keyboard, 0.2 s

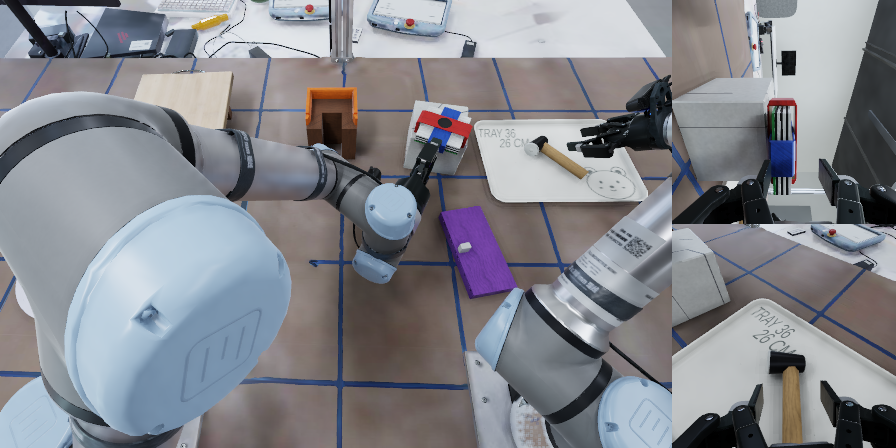R 567 631 583, -45 72 53, 74 -4 67, 56. L 201 580 506, 47 0 88, 0 -100 0, 47. Camera 725, -1 87 49, 100 1 0

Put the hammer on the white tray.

R> a1 x1 L> x1
